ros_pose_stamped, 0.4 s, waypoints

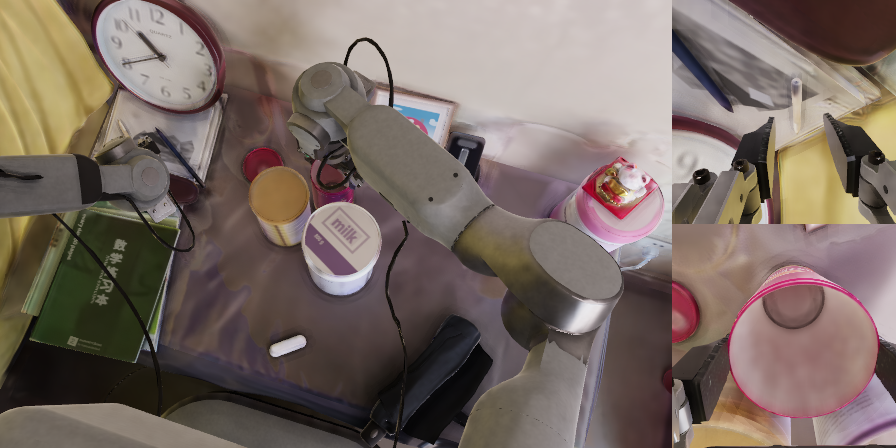R 511 35 139, 1 -1 -100, -26 -97 0, 80. L 472 428 76, 42 49 -77, -76 65 0, 31. Camera 159 -82 1090, 27 9 -96, 30 -95 0
right_pose: {position: {x: 0.5106, y: 0.0345, z: 0.1390}, orientation: {x: 0.991, y: -0.131, z: 0.008, w: 0.003}}
right_gripper: {position: 0.0796}
left_pose: {position: {x: 0.4723, y: 0.4276, z: 0.0758}, orientation: {x: -0.396, y: 0.853, z: 0.142, w: 0.309}}
left_gripper: {position: 0.0309}

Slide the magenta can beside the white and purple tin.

right_pose: {position: {x: 0.5023, y: 0.0300, z: 0.1398}, orientation: {x: 0.991, y: -0.131, z: 0.008, w: 0.002}}
right_gripper: {position: 0.0384}
left_pose: {position: {x: 0.4722, y: 0.4278, z: 0.0759}, orientation: {x: -0.396, y: 0.853, z: 0.142, w: 0.309}}
left_gripper: {position: 0.0304}
